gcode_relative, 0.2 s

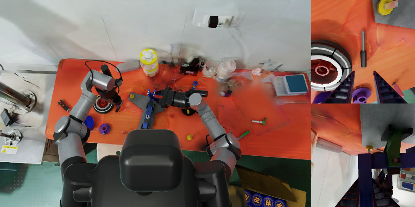R 459 -19 104, 32 81 -49, -95 25 -20, 20. L 416 196 69, -9 -10 -99, -45 -88 14, 37. Camera 41 -34 1244, 31 0 -95, -1 -100 0

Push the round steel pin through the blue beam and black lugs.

T1 G91 G1 X0.0 Y0.0 Z0.0 A0.0 B0.0 C0.0 S0.0
T2 G91 G1 X3.3 Y-1.5 Z-3.5 A0.6 B1.3 C0.1 S36.3
